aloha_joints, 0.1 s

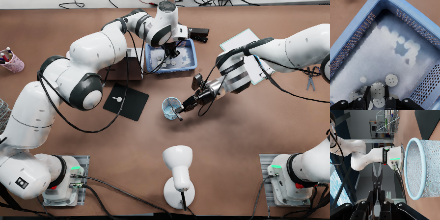R joints 5 38 32 -128 84 108 -71, 247 -15 156, -49 87 0, -1 0 -100, 17. L joints -35 59 -7 -61 7 122 3, 603 19 59, 4 -3 -100, -72 -70 -1, 27. Camera -46 29 1028, 32 2 -95, -1 -100 -2
[-0.614, 1.023, -0.120, -1.059, 0.117, 2.123, 0.050, 0.30, 0.079, 0.656, 0.553, -2.236, 1.466, 1.886, -1.232, 0.19]

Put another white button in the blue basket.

[-0.606, 1.051, -0.122, -1.034, 0.114, 2.150, 0.061, 0.00, 0.078, 0.656, 0.553, -2.236, 1.466, 1.886, -1.232, 0.18]
